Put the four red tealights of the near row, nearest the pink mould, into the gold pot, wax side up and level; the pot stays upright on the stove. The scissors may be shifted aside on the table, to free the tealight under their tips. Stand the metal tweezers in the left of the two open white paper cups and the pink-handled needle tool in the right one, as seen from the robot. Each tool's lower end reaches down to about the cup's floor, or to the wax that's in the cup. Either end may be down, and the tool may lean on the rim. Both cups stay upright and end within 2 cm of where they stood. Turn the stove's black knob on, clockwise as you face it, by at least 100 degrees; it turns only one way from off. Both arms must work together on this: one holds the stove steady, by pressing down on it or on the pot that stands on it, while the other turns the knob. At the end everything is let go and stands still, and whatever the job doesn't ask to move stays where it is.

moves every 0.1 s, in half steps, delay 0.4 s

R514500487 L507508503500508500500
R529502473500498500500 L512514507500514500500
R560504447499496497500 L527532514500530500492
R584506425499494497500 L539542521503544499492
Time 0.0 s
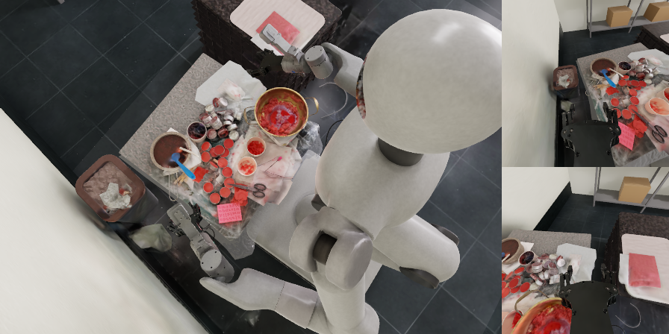C575 R501770415428559537546501589071e617728346 L444772288449561561578501563070e549718218

R600510414499492497500 L542552520501548498489
R603512411499492497500e606424450 L541552522502550501493
R605510412500494496500 L543552523502550501491
R604510409498496495500 L541552522500550500494
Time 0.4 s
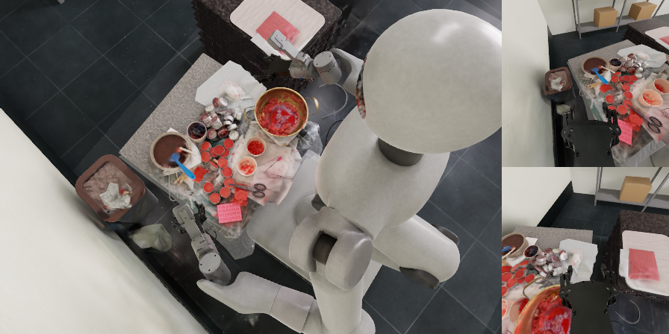C575 R509770408428559535544501590071e625724341 L449776291461560570587501549066e545717215

R603510411497496497500 L539548521500548500491
R605510412497494497500 L536546522502546501493
R607512413498494495500 L523534516502534501494
R604514414498496495500 L511520511500520500500
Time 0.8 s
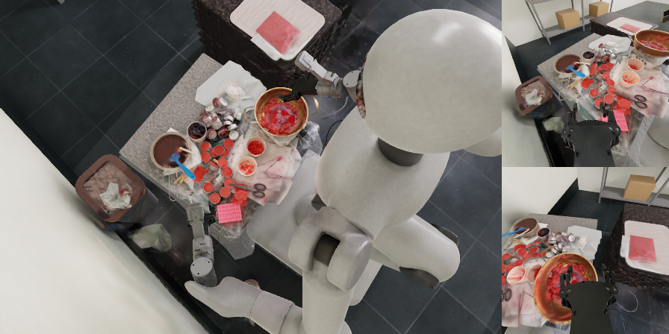C575 R529770391426560532540500592071e645709330 L459786296489558581599500513054e532717213

R583538422497498497492 L505510504500510500500
R567564431497498497492 L499504502
R538592447499498497480 Le487490490
R518612458499500497484 Le486488487
